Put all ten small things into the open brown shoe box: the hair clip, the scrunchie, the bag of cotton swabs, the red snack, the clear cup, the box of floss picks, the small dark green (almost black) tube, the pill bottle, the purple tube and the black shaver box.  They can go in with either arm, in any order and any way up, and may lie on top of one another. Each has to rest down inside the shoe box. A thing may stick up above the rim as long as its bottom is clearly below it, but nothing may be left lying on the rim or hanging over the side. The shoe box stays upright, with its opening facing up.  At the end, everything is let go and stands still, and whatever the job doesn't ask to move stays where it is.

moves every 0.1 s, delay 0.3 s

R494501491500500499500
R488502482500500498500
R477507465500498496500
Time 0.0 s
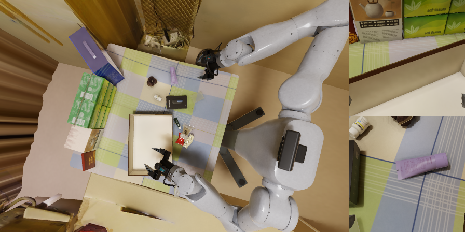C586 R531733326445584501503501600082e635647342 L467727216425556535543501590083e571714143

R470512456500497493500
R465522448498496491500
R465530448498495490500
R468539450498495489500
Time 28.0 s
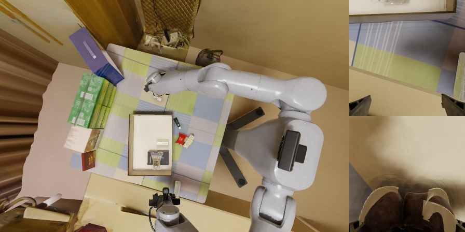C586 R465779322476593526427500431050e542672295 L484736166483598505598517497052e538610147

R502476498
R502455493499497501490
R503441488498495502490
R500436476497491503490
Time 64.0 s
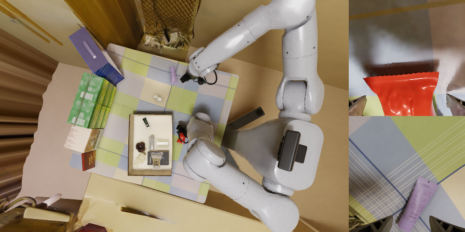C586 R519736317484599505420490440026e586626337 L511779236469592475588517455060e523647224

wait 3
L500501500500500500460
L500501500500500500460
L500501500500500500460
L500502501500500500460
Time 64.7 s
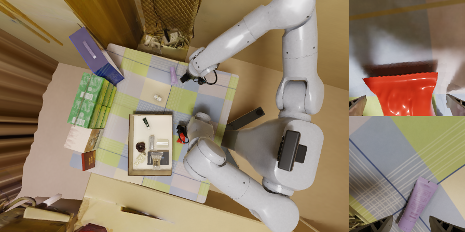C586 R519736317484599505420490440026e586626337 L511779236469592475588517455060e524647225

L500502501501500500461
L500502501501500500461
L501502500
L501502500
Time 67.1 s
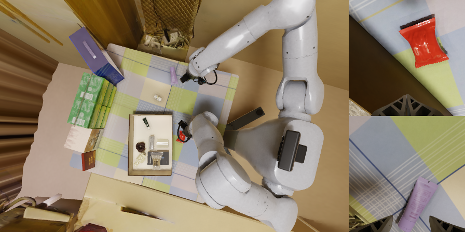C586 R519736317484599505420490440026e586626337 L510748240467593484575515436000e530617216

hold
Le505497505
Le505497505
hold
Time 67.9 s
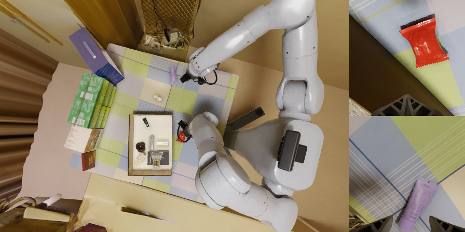C586 R519736317484599505420490440026e586626337 L511747240469594485572513432000e530617216

L506515491497522494540
L507516487496527492540e495504497
L506515488496529492540e493504494
L506516490497529493540
L505516490497530494525
L503516492497531495509
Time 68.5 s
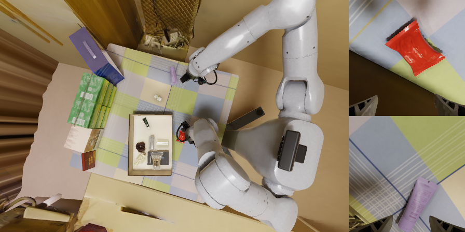C586 R519736317484599505420490440026e586626337 L512752238472596492546506412050e530618216

L502517493497530495500e491510497
L501519494498530496500e487514494
L500522496500529496500
L498526497500520497500
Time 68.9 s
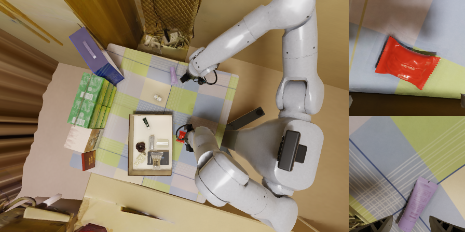C586 R519736317484599505420490440026e586626337 L513758236478598500501500400081e530620217

L496529498499510499500e486527499
L497529500499504499500e483530495
L498528501
L497522501
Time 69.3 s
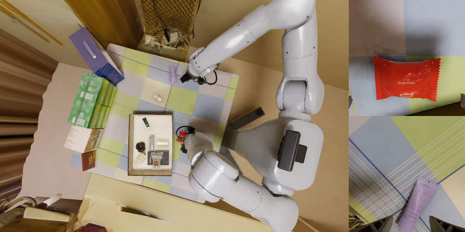C586 R519736317484599505420490440026e586626337 L513767235483598507466501406081e526627217

L498517500
L499513500
L499513500e494514495
L499508500e495509495
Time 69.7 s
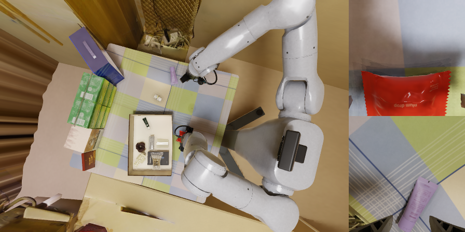C586 R519736317484599505420490440026e586626337 L511777236484599507465501406081e521636217

L501503501
hold
hold
hold
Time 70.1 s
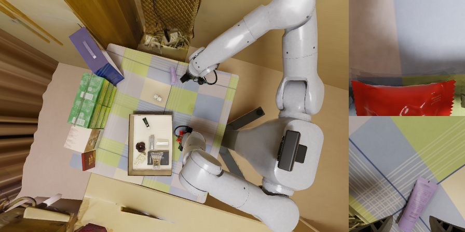C586 R519736317484599505420490440026e586626337 L511781236484599506465500406081e520640216

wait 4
L500500500500500500460
L500500500500500500460
L500500500500500500460
L500500500500500500460
L500500500500500500460
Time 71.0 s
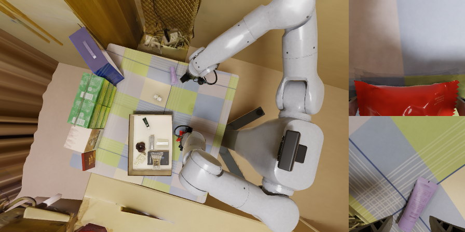C586 R519736317484599505420490440026e586626337 L511781236484599506465500406066e520641216

L500500500500500500460
hold
hold
hold
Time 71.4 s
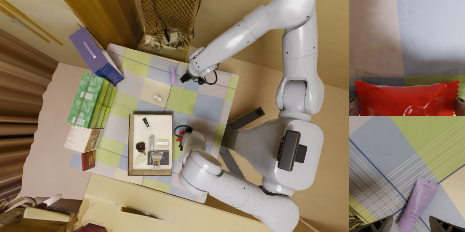C586 R519736317484599505420490440026e586626337 L511781236484599506465500406064e520641216

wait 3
R490500495500498500527 L501489500
R480501489501497501527 L502478499
R463506481503493501515 L501459499501499502490
R453511475505490500500 L502445498501497503490
R447518470506487500500 L495436500502496504490
R446524468506485499500 L489432502504496505490e520444467
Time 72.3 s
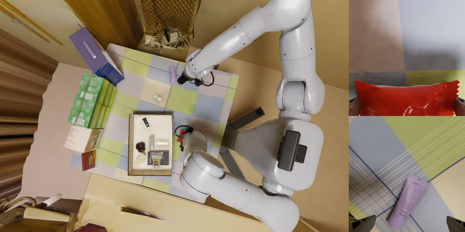C586 R513736315483598506422490438052e580626334 L512775236484599506465500406064e521634214

R449530470506486499500 L473438505505495506490e519454465
R451533471506487500500 L461445508505494506490
R462532476505490499500 L445461510505493507490
R470527479503494499500 L436474512506493508490
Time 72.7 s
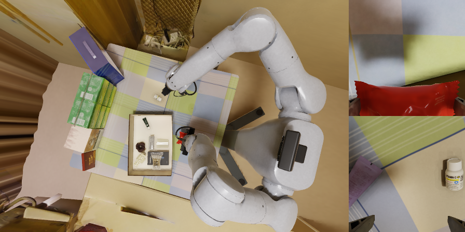C586 R491743305481598510434495425053e559631321 L510751235479597508471501404064e527615206

R485516488501497500500 L433488510505492507490
R496506494 L433498510505493507490
L435511509505493506490
L437519508505493505490
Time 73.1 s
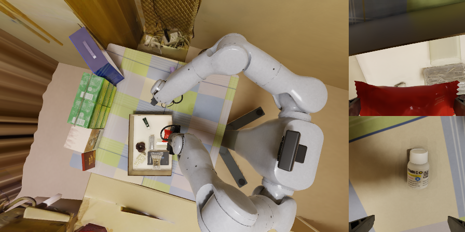C586 R477754297480597513443500418053e547642309 L488737240469594513479506402064e529609199

L445534507505494505490
L452545506504495505490
L469554503503496503490
L478554502502497502490
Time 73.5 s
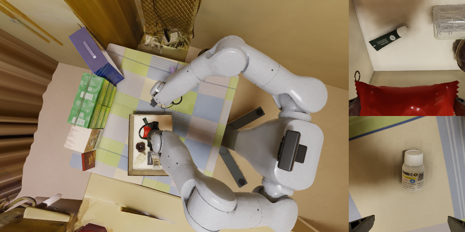C586 R476754296480597513443500418053e546643308 L461741245459590516489513401064e522621201

L488549500
L493542500
L497532500
L498524500
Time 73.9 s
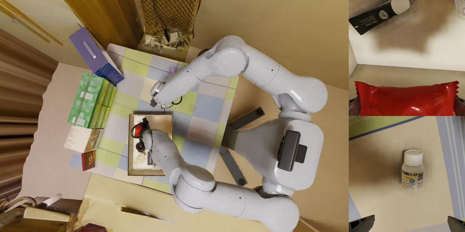C586 R476754296480597513443500418053e546643308 L448760247454587518494517402064e515641205

L498517501
L499514500
L500508500
L501503500e502501505
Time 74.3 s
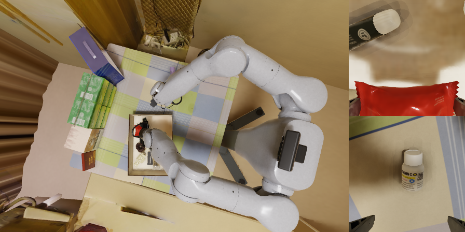C586 R476754296480597513443500418053e546643308 L446772247454587518494517402064e514653206

Le502498505
hold
L499498500
L499499500
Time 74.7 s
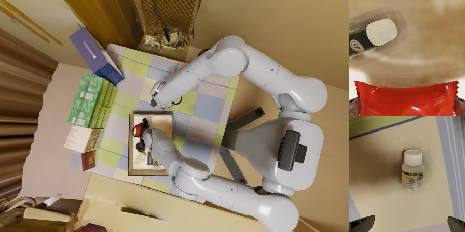C586 R476754296480597513443500418053e546643308 L446775247454587518494517402064e514656207

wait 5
R500513499 L500499500501500501514
R500526498 L500499500501500501513
R500538500500501499500 L500500498500500500511
R498542502 L499499498
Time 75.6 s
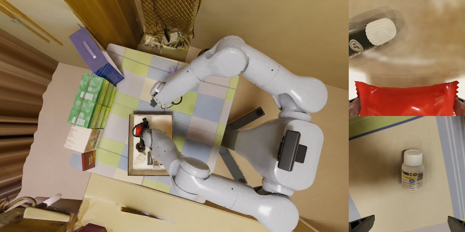C586 R476755296480597513443499417053e545645307 L446775247454587518493517402064e514656208

R498537503 L502487498
R499532503 L506476497e503472503
R498523504 L509458496500498498500e505454501
R499518503 L513446493499498497500
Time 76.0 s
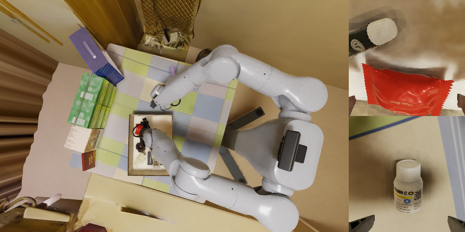C586 R475769296479597513443499418053e543654304 L447774247454587518493517402076e514654208

R498513503 L516440486500497495500
R499512503 L519442479500495493500
R500508502 L520450466500494492500
R501503501 L521458459500494492500
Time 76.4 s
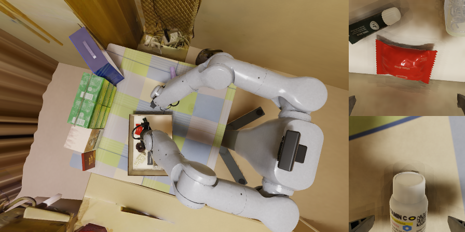C586 R473777297480597513443499418053e542662301 L451758243457589516496516401076e516637206

L521472446499492491500
L521481442499492491500
L520491438499493491500
L519497438499493492500
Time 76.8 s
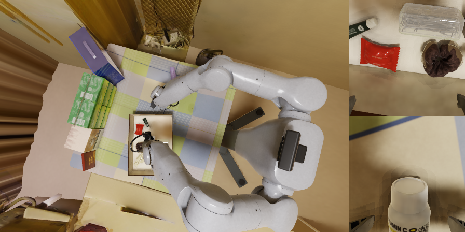C586 R473780297480597513443499418053e542665300 L460740229467594512506515401076e522618195

L520500438499493493500
L520500439499494493500
L518500444499496496500e510494463
L516500449500498498500e511495464
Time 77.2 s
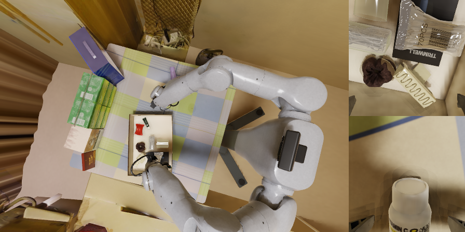C586 R473780297480597513443499418053e542665300 L467736207477597508516511402076e525611183

L514500461
L510500470
L506500486
L503500496
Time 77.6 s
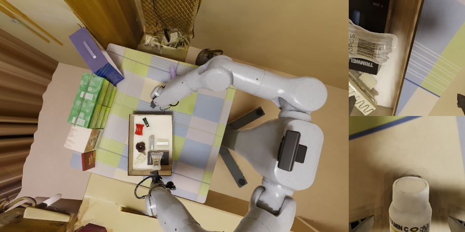C586 R473780297480597513443500418053e542665300 L475736181483598505521508403076e529608169

hold
hold
hold
hold
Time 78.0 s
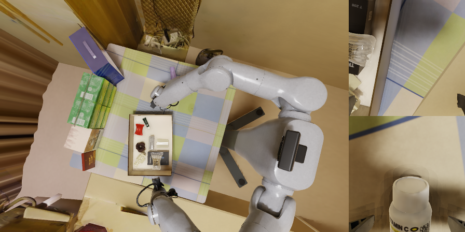C586 R473780297480597513443500418053e542665300 L477736176484599505522509403076e531607166

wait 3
R500500500501500500460
R500500500501500500460
R499500499500500500460
R500501499500500500473
R500501499500500500473
R500501499500500500473
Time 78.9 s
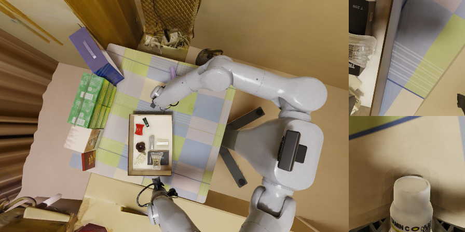C586 R473780297480597514443500418027e542665300 L477736176484599505522509403076e531607165

R501489499
R503477498
R502454499499505501490
R503439499498510501490
R502428497498514502490
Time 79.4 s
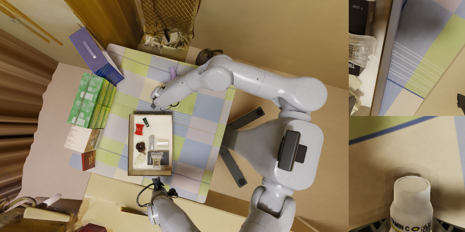C586 R474778296481597514443501418027e542662301 L477736176484599505522509403076e531607165

R502426496498517503490
R499430484497520503490
R496435474497522503490
R489456454498521504490
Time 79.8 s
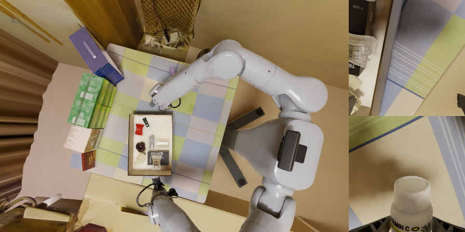C586 R477754295483597515430499428027e545646306 L477736176484599505522509403076e531607165

R484474440498521504490
R485502435498520502490
R484520439498520502490
R491546456498519502490
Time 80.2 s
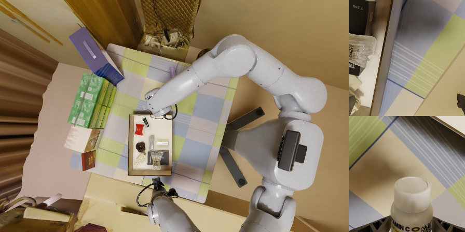C586 R475733282484597517410493456027e546636303 L477736176484599505522509403076e531607165

R496562470498519502490
R502568486498516500490
R503565493499512500490
R504555499499508500490
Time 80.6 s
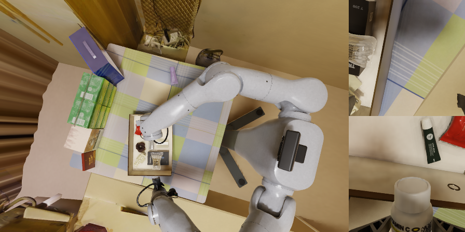C586 R468743263485597519402488485027e539648286 L477736176484599505522509403076e531607165

R504547498499504500490
R502535499
R502527498
R501519498
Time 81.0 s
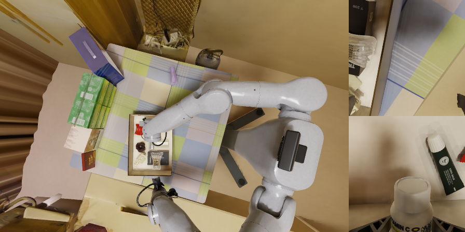C586 R469764260487597520401487501027e538665279 L477736176484599505522509403076e531607165

R502515499
R501508500
R501503500e503507495
hold
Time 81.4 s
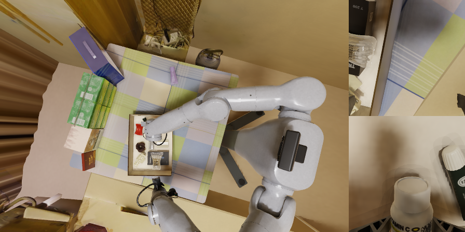C586 R469776260487597519401487502027e540676273 L477736176484599505522509403076e531607165

hold
R500501502
R500501502
hold
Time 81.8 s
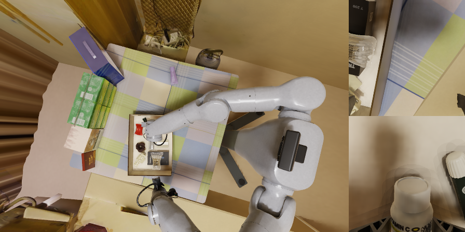C586 R469777260487597519401487502027e541678271 L477736176484599505522509403076e531607165

hold
hold
R500500499500500499527
R500499499500500499527
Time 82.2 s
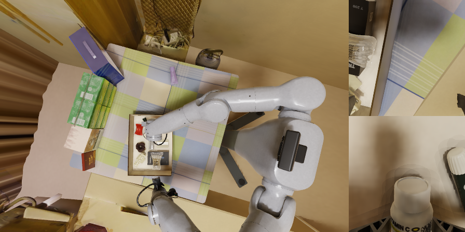C586 R469778260487597520401487502027e541679271 L477736176484599505522509403076e531607165

R500499500500500501522e499499502
R500499501500500500505
R500486502e495486512
R500474498
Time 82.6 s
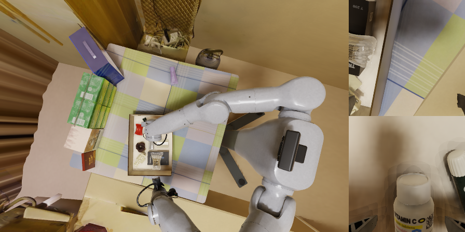C586 R469778260488597519401487502051e541678271 L477736176484599505522509403076e531607165

R502453496499498500500
R501438498498498500500
R503430507497497499500
R505430515497497498500
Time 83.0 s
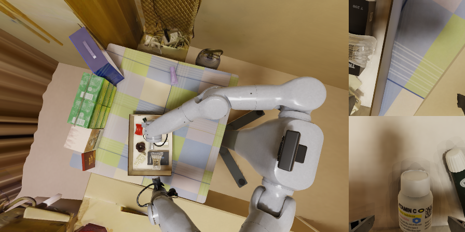C586 R470773259489597520401488502053e540674274 L477736176484599505522509403076e531607165

R509441533497497498500
R512453545496497498500
R516473560496497497500
R516488566496497498500
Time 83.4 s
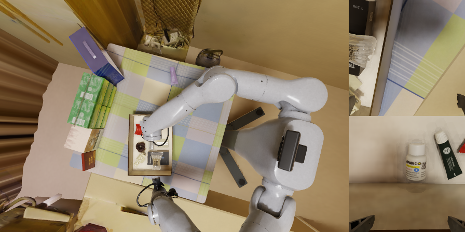C586 R473746262491598515400492497053e539652290 L477736176484599505522509403076e531607165

R519501569496498497500
R520506568495497497500
R521512567496497497500
R522516565496498497500
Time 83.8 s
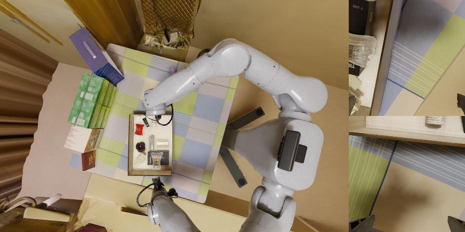C586 R479737281494599510400495492053e546642307 L477736176484599505522509403076e531607165

R522520562496499498500
R522523563497499498500
R522524558
R521524553499501499500
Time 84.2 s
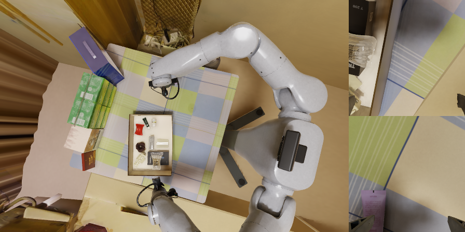C586 R488743310498600503401499485053e556644322 L477736176484599505522509403076e531607165

R517519540
R513514531
R506507514
R503503504
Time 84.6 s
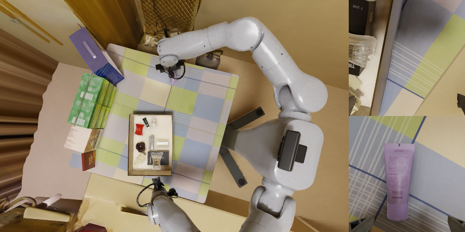C586 R496752332500600501401500483053e562649330 L477736176484599505522509403076e531607165

hold
hold
hold
R501512496
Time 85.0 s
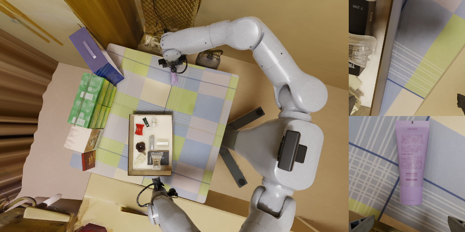C586 R498755338501600501401501484053e563651331 L477736176484599505522509403076e531607165

R501525493
R502536492499501500500
R502540492
R503536495
R502530496
R500522497
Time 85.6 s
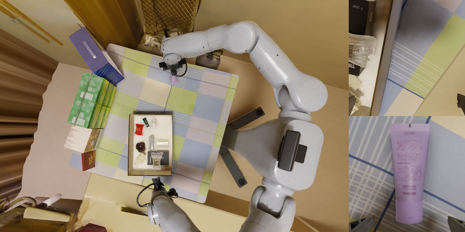C586 R498765336499600500401499485053e561656330 L477736176484598505522509403076e531607165

R499517496
R499513497
R499512497
R499507497
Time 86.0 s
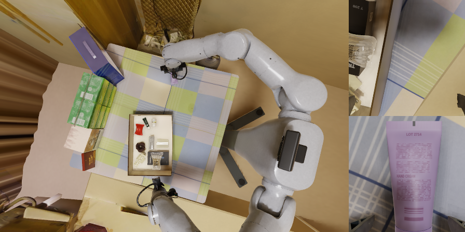C586 R499776336500600500401500485053e559664327 L477736176484598505522509403076e531607165

R499502497
R498500498
R498499498
R499500497
